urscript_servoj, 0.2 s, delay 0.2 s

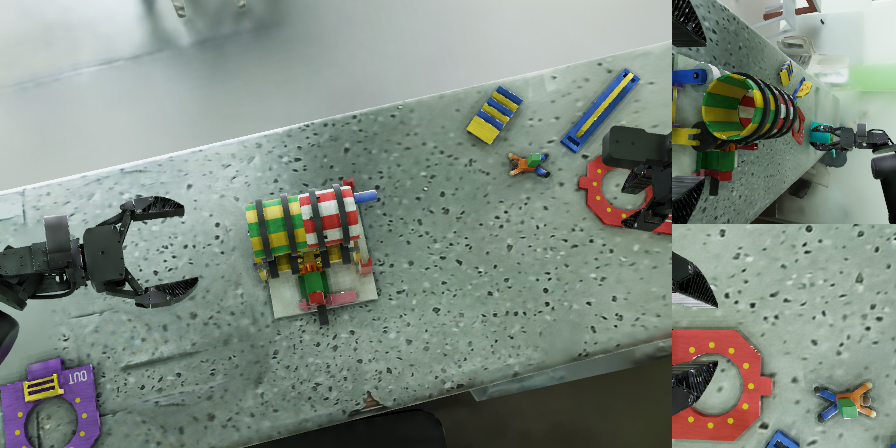R joints -53 -82 63 -92 -5 25 73, 403 -533 84, 2 5 -100, 95 -32 0, 47. L joints -83 61 -123 -85 71 -34 -48, 439 141 136, 8 -96 -26, -100 -9 1, 105. Camera 148 -13 1018, 31 -5 -95, -17 -99 0
servoj([-0.9325, -1.4363, 1.0929, -1.5997, -0.0940, 0.4422, 1.2761]) # right
rq_move(140) # right
servoj([-1.4458, 1.0647, -2.1441, -1.4795, 1.2395, -0.5907, -0.8392]) # left
rq_move(1) # left

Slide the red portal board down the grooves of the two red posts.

servoj([-0.9292, -1.4081, 1.1123, -1.5367, -0.0375, 0.4220, 1.2733]) # right
rq_move(145) # right
servoj([-1.7022, 1.2787, -2.1793, -1.7175, 1.0986, -0.2524, -0.8271]) # left
rq_move(0) # left
